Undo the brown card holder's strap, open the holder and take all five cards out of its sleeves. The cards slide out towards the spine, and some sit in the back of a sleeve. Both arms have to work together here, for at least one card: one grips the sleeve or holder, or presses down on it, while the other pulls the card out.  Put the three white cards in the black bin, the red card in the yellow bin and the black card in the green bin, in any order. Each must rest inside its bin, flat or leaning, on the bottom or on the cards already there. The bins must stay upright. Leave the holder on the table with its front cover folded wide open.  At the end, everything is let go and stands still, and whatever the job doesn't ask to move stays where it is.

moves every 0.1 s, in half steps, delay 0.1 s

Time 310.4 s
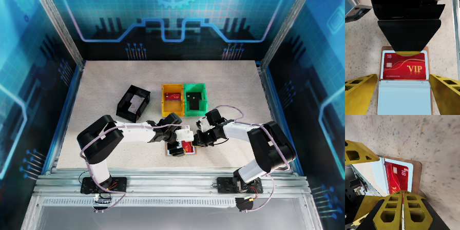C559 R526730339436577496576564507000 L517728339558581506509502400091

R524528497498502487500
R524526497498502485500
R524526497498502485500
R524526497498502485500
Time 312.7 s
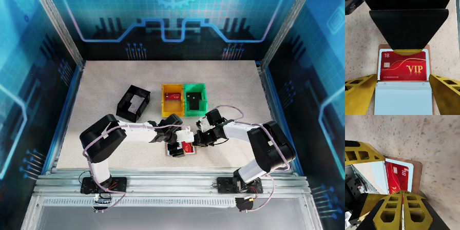C559 R526730339436576496576565508000 L517730339556583505508501400091

R524526497498504485500 L495504496
R524526497498504485500 L495504496
R524526497498504485500 L495504496
R524526497498504485500 L497504497
R524526497498504485500 L497504497
R524526497498504485500 L497502497
R524526497498504485500 L498502499
R524526497498504485500 L498502499
R524526497498504485500
R524526497498504485500
R524526497498504485500
R524526497498504485500
R524526497498504485500
R524526497498504485500 L496506499
R524526497498504485500 L496510499498498501500
R524526497498504485500 L496510499
R524526497498504485500 L496510499
R524526497498504485500 L496510499
R524526497498504485500 L497510497
R524526497498504485500 L497510497
R524526497498504485500 L497510497
R524526497498504485500 L495510496
R524526497498504485500 L495510496
R524526497498504485500 L495510496
R524526497498504485500 L495510496
R524526497498504485500 L493512496
R524526497498504485500 L491514495
R524526497498504485500 L491514495
R524526497498504485500 L491514495
R524526497496504484500 L491514495497498503488
R524526497496504484500 L491514495497498503488
R524526497498504485500 L492514493497500503493
R524526497498504485500 L492514493497500503495
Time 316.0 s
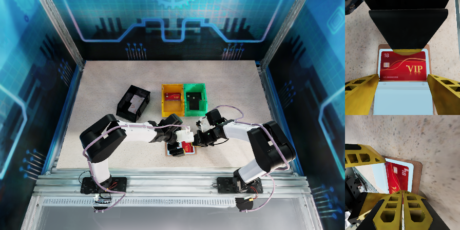C559 R526730339436576496576565508000 L517730339556583505508500400085

R524526497498504485500 L492514493497500503495
R524526497498504485500 L492514493497500503495
R524526497498504485500 L492514493497500503505
R524526497498504485500 L492514493
R524526497498504485500 L492514493
R524526497496504484500 L492514493
R524526497498504485500 L492514493
R524526497498504485500 L492514493
R524526497498504485500 L492514493
R524526497498504485500 L492514493
R524526497496504484500 L492514493
R524526497498504485500 L492514493
R526532497498504485500 L495504496497500510500
R530536498496504484500 L498494499499500516500
R532540497496504484500 L496492501499500516500
R536546498499502483500 L493492504502498515500
R535546496499502481500 L489490503502498513500
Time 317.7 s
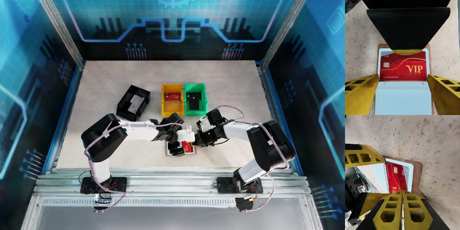C559 R526730339434575495574567507000 L517730339552585503507500400085

R535546496500502479500 L485488502502498515500
R535546496499504475500 L481486501502498515500
R537546496499504475500 L477484501502496515500
R537546496499504475500 L470484502501496511500
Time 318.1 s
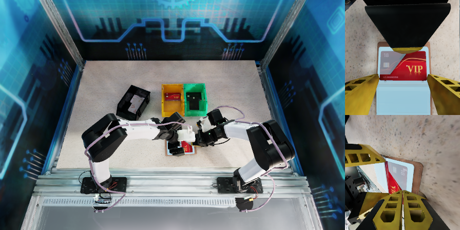C559 R525730339432573495573568507000 L516730339548588503507500400085

R537546496499504475500 L463484499502496509500
R537546496499504475500 L451484498502498507500
R537546496499504475500 L437484494503498505500
R537546496499504475500 L423484494
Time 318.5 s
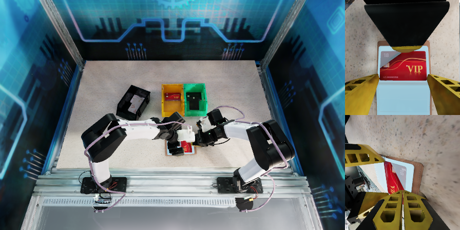C559 R525730339431573495572569508000 L514730339548588503506500400085

R537546496498506472500 L423486494501498502500
R537546494498506472500 L447486497
R539546495498506472500 L457484496
R539546495498506472500 L466482496503500497514
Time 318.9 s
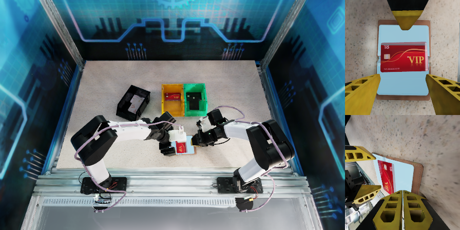C559 R525730339431572495572569508000 L505730338546589503508499400080

R539546495498506472500 L463482497
R539546495498506472500 L473482500504500495494
R539546495498506472500 L482476503506500495487
R537546494498506472500 L487470500506500495492
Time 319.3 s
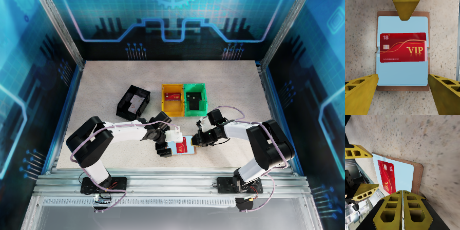C559 R525730339431572495572569508000 L501730338546589503508499400080

R539546495498506472500 L488464497504500495500
R539546495498506472500 L487460500506500495500
R539546495498506472500 L491456503506500493500
R539546495498506472500 L498456508509500492500
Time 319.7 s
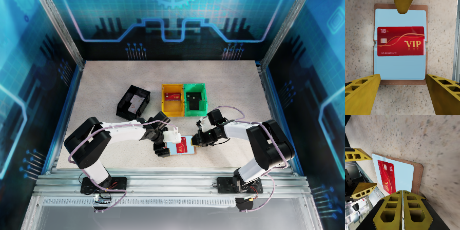C559 R525730339431572495572569508000 L498729336543590500508496400079

R537546494498506472500 L503458509509500490500
R537546494498506472500 L509460511510502488500
R539546495498506472500 L511460514512502487500
R539546495498506472500 L512460516512500487500
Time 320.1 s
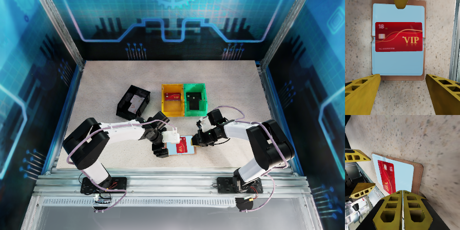C559 R525730339431572495572569508000 L497729336542591499508496400079

R539546495498506472500 L514460517512500487500
R539546495498506472500 L512464514510500488500
R539546495498506472500 L510478509507500492500
R539546495498506472500 L508488507506500495500
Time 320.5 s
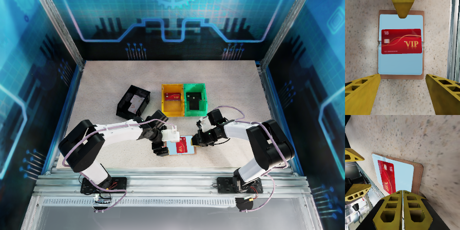C559 R525730339431572495572569508000 L498725337545589502508499400079

R539546495498506472500 L507494506
R539546495498506472500 L507496506
R537546494498506472500 L507496506
R539546495498506472500 L505496506
R539546495498506472500 L503496503
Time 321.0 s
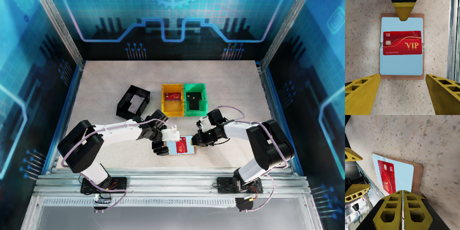C559 R525730339431572495572569508000 L498724337546589503508499400079

R539546495498506472500 L503498503
R537546494498506472500
R539546495498506472500
R539546495498506472500
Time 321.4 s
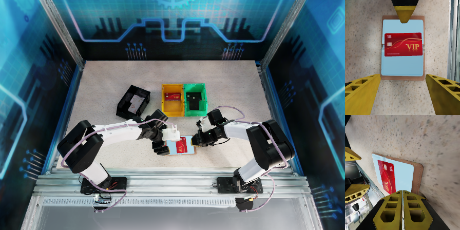C559 R525730339431572495572569508000 L498724338547588504508500400079

R539546495498506472500
R539546495498506472500 L525504501500498494512
R539546495498506472500 L549506502502496488512
R537546494498506472500 L545508503499496489506
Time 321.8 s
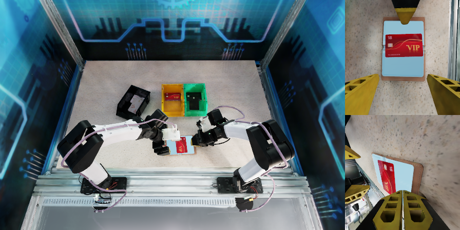C559 R525730339431572495572569508000 L501723338550587506508502400091

R539546495498506472500 L550516500497496489500
R539546495498506472500 L549520504495494490500
R539546495498506472500 L554518501495494488500
R539546495498506472500 L542514500496494493500
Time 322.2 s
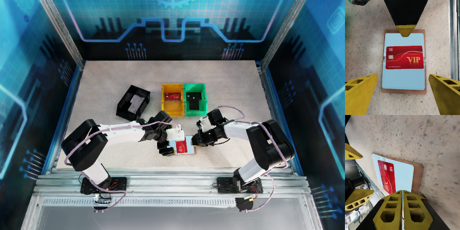C559 R525730339431572495572569508000 L507725338554584507509502400091

R537546494498506472500 L539510503496496493500
R539546495498506472500 L536512505497496495500
R539546495498506472500 L536516506
R539546495498506472500 L530512505
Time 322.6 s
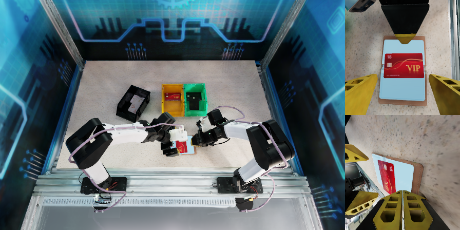C559 R525730339431572495572569508000 L510725338556583507509502400091

R539546495498506472500 L527512506
R539546495498506472500 L527512506
R539546495498506472500 L529516507498496499500
R539546495498506472500 L529516507
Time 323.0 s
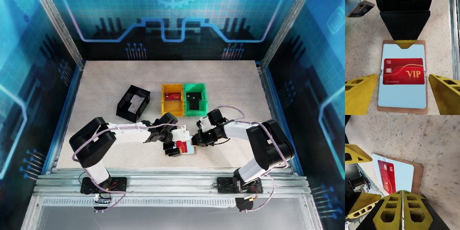C559 R525730339431572495572569508000 L513726338557582507509502400091

R539546495498506472500 L523514507
R539546495498506472500 L519512506
R539546495498506472500 L515512506
R539546495498506472500 L513512506
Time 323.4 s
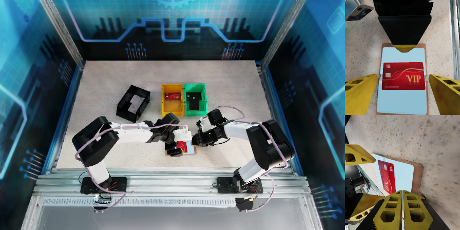C559 R525730339431572495572569508000 L515726339557582507509502400091

R539546495498506472500 L511512505
R539546495498506472500 L511512505
R539546495498506472500 L510510503
R539546495498506472500 L506506502
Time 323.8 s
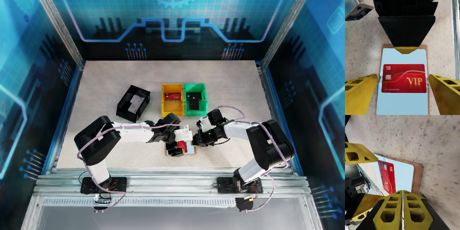C559 R525730339431572495572569508000 L516728339557582507510501401091

R539546495498506472500
R539546495498506472500
R539546495498506472500
R539546495498506472500
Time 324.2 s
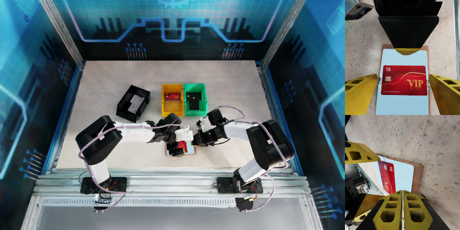C559 R525730339431572495572569508000 L516728339557582507511501401091

R539546495498506472500
R539546495498506472500 L498506499
R539546495498506472500 L497510497
R539546495498506472500 L495516496498502501500
R539546495498506472500 L493520496497502503500
R539546495498506472500 L492518493496502505500
R539546495498506472500 L492512493
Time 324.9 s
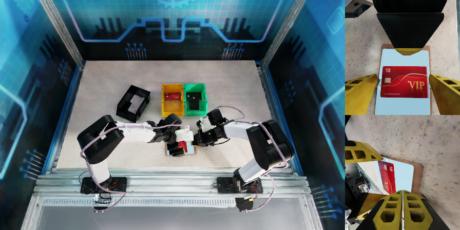C559 R525730339431572495572569508000 L517730339556583507511501401091

R539546495498506472500 L493506496
R539546495498506472500 L493506496
R539546495498506472500 L493506496
R539546495498506472500 L493506496
R539546495498506472500 L493506496
R539546495498506472500 L493506496
R539546495498506472500 L493506496
R537546494498506472500 L493506496
R539546495498506472500 L495506494
R539546495498506472500 L495506494
R539546495498506472500 L495506494
R539546495498506472500 L495506496
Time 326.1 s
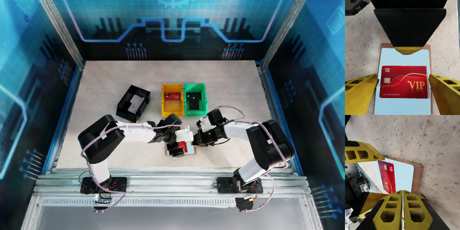C559 R525730339431572495572569508000 L517730339556583507511501401091

R539546495498506472500 L495504494
R537546494498506472500 L495504494
R539546495498506472500 L495504494
R537546494498506472500 L495504496
R539546495498506472500 L495504496
R539546495498506472500 L495504496
R539546495498506472500 L497504497
R539546495498506472500 L497504497
R539546495498506472500 L497504497
R539546495498506472500 L496504499
R539546495498506472500 L496504499
R539546495498506472500 L492502498
R539546495498506472500 L488502497499498502500
R537546494498506472500 L488502498
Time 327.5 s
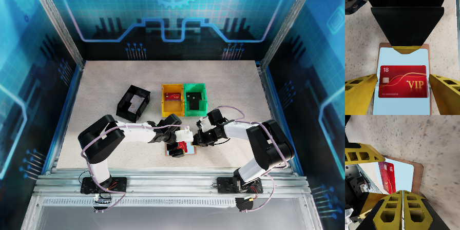C559 R525730339431572495572569508000 L516730339556583506510500401091

R539546495498506472500 L490500499
R539546495498506472500 L492500500
R537546494498506472500 L494502500
R537546494498506472500 L494502498
R539546495498506472500 L494502500
R539546495498506472500 L494502500
R537546494498506472500 L494502500
R537546494498506472500 L494502500
R537546494498506472500 L494502500
R537546494498506472500 L494502500
R539546495498506472500 L494502500
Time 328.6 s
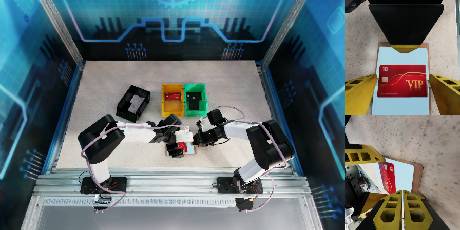C559 R525730339431572495572569508000 L516730338556583505510500401091

R539546495498506472500 L494502498
R537546494498506472500 L494502500
R537546494498506472500 L494502500
R537546494498506472500 L494502500
R537546494498506472500 L494502500
R537546494498506472500 L494500500
R537546494498506472500 L494500500
R537546494498506472500 L497496503
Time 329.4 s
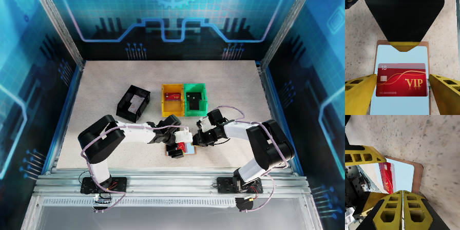C559 R525730339431572495572569508000 L516731338556583505510499401091

R539546495498506472500 L499496504
R537546494498506472500 L499496504502498501488
R537546494498506472500 L499496504502498501488
R537546494498506472500 L499496502500498500491
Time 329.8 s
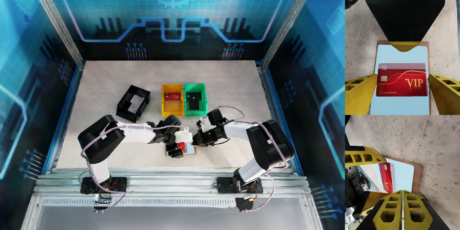C559 R525730339431572495572569508000 L516731338556583505510499401088

R539546495498506472500 L501496502501500498492
R537546494498506472500 L501496502501500498492
R537546494498506472500 L499496502
R537546494498506472500 L499496502
R539546495498506472500 L499496502
R537546494498506472500 L501496502
R537546494498506472500
R537546494498506472500
R537546494498506472500
R537546494498506472500
R537546494498506472500
R537546494498506472500
R539546495498506472500 L499498502500500500514
R537546494498506472500 L500498500500500500505
R537546494498506472500
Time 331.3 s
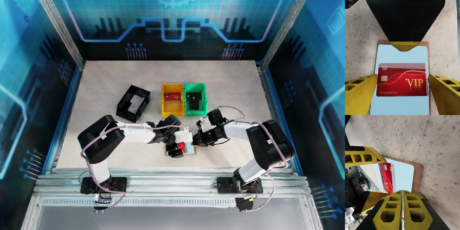C559 R525730339431572495572569508000 L515731338555583505511499401090

R537546494498506472500
R537546494498506472500 L504500499
R537546494498506472500
R537546494498506472500 L504500499
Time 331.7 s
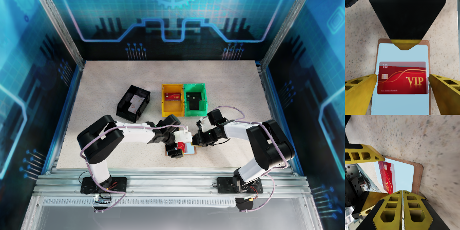C559 R525730339431572495572569508000 L515731338555583506511500401092

R539546495498506472500 L504500499
R537546494498506472500 L501496502
R537546494498506472500 L499494504501498498500
R537546494498506472500 L499494504
R539546495498506472500 L501494504
R537546494498506472500 L501494504
R537546494498506472500 L501494504
R537546494498506472500 L501494504
R537546494498506472500 L501494504
R537546494498506472500 L501494504
R537546494498506472500 L501496502
R539546495498506472500 L502496501
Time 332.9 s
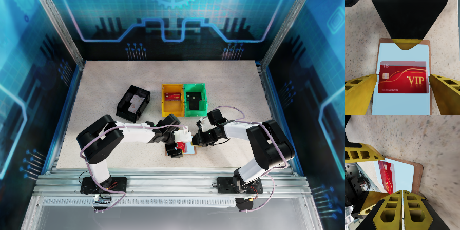C559 R525730339431572495572569508000 L514731339555583506511500401092

R537546494498506472500 L502496501
R537546494498506472500 L502496501
R537546494498506472500 L502496501
R537546494498506472500 L504496501
R537546494498506472500 L504498501
R537546494498506472500
R537546494498506472500
R537546494498506472500
R537546494498506472500
R537546494498506472500
R537546494498506472500
R537546494498506472500
R537546494498506472500
R537546494498506472500
R537546494498506472500
R539546495498506472500
R537546494498506472500 L502498501502500499487
R537546494498506472500 L502498501500500500487
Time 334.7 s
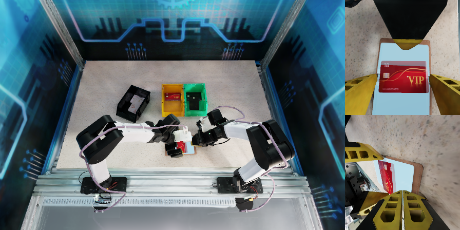C559 R525730339431572495572569508000 L514730339555583506512500401086

R537546494498506472500 L502498501500500500493
R537546494498506472500 L499498502500500500495
R537546494498506472500 L502500501500500500495
R537546494498506472500 L502500501500500500495
R539546495498506472500 L502498501500500500505
R539546495498506472500
R537546494498506472500
R537546494498506472500
R537546494498506472500
R537546494498506472500
R539546495498506472500
R537546494498506472500
R537546494498506472500
R537546494498506472500
R537546494498506472500 L500496500501500504500
R537546494498506472500 L498494499500500508500
R539546495498506472500 L496492501498502512500
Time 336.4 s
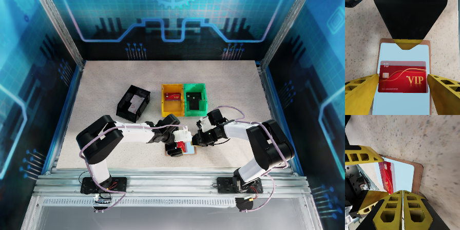C559 R525730339431572495572569508000 L514730339555583506512500401084

R539546495498506472500 L494492500500504513500
R537546494498506472500 L492492500501506511500
R539546495498506472500 L490492499500508508500
R539546495498506472500 L486492498501508504500
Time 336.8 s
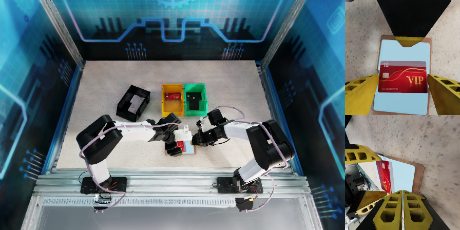C559 R525730339431572495572569509000 L513729339549587506513500401084

R540546493496506472500 L483492495501508502500
R539546495498506472500 L475492493499508502500
R539546495498506472500 L467492492499508502500
R539546495498506472500 L461492491500508500500
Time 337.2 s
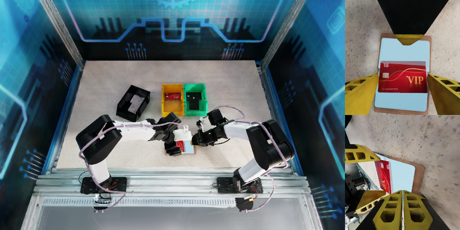C559 R525730339431572495572569509000 L511729339548588506511500401084

R539546495498506472500 L463494491499506498500
R539546495496506472500 L472496488499508498500
R537546494498506472500 L474490484496508499500
R537546494498506472500 L471486479494510500500
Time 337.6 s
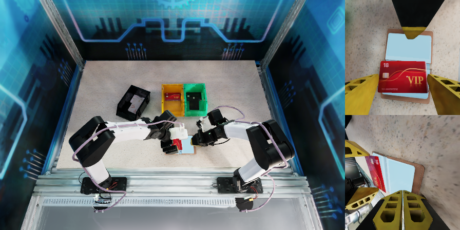C559 R525730339431572495572569509000 L508726341549587509512503401084

R538546492496506472500 L473490477493508502500
R540546493496506472500 L476500474493508502500
R540546493496506472500 L483512474491508503500
R537546494496506472500 L483518474491508503500
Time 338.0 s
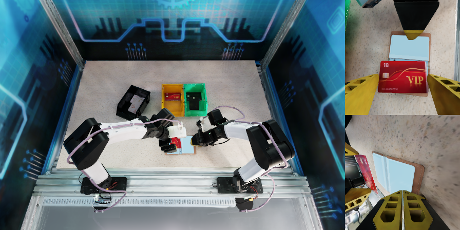C559 R525730339431572495572569509000 L506722341550586510512504401084

R537546494496506472500 L483518474491508503500
R539546495498506472500 L485516475493508504500
R539546495498506472500 L487514480493506504500
R537546494498506472500 L493506488496504501500
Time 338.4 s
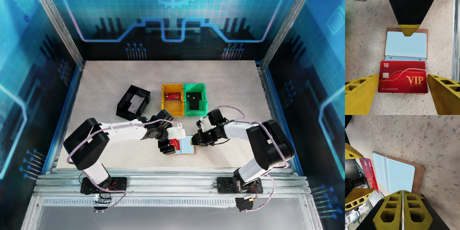C559 R525730339431572495572569509000 L505724339549587506510501400084

R538546492496506472500 L497502495
R540546493496506472500
R540546493496506472500
R537546494496506472500
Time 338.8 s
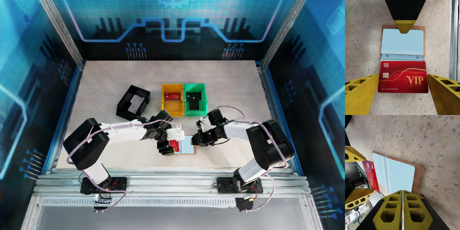C559 R525730339431572495572569509000 L504725338549587504509500400084

R537546494496506472500
R528514496498506472500 L499466531503502509500
R517482499498506472500 L498432562509504517500
R520446504496506470500 L503406597514504523500
R517410511497506476500 L500408613516506530500
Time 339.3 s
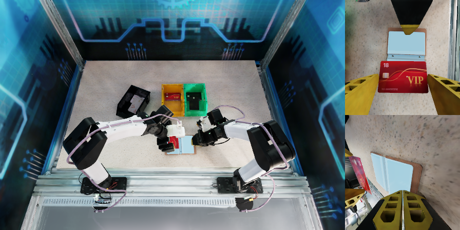C559 R526729339435576496576565508000 L505717343548587506508503400084

R527396523498504485514 L484458597507506540500
R539400524497504489513 L470496581501504544500
R549420517495502490510 L466514565500504544500
R558430515495500490517 L469514568501504540500
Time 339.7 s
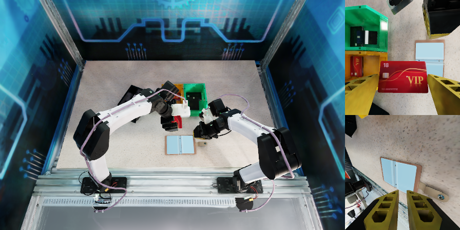C559 R531716345442581498581558505013 L507703362539591512505512401084

R558430517498496491517 L477510579504504537500
R558426522500494494509 L480510590504504535500
R538444511499492496500 L480518561502502528500
R522468496497492497500 L480524561502502528500
